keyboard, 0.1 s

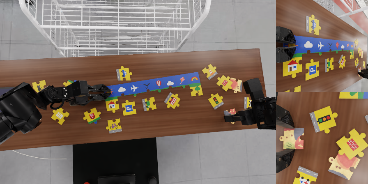R 488 875 11, -2 100 0, 97 2 24, 50. L -42 870 108, 77 63 13, 17 1 -99, 6. Camera 929, 9 99 12, 100 -9 0

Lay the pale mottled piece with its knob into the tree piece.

R> a1 r2 x7 L> x1
